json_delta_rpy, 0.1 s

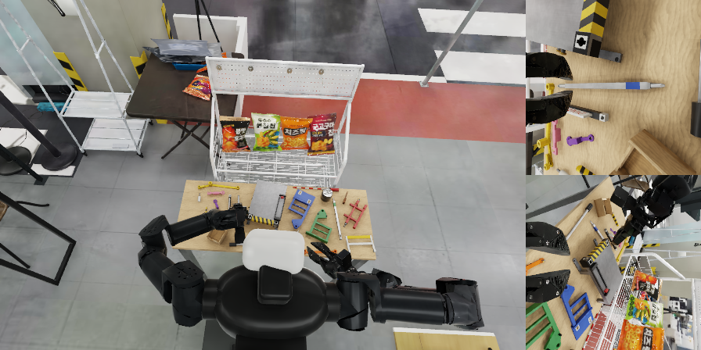R 266 -186 190, 69 59 -42, 65 -76 -1, 23. L 487 138 60, 51 5 -86, -9 100 1, 19. Camera -125 42 1408, 52 -1 -85, 2 -100 3

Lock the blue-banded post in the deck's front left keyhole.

{"right": {"grip": 0.25}, "left": {"position": {"x": 0.6, "y": 0.4, "z": -2.7}, "grip": 0.19}}
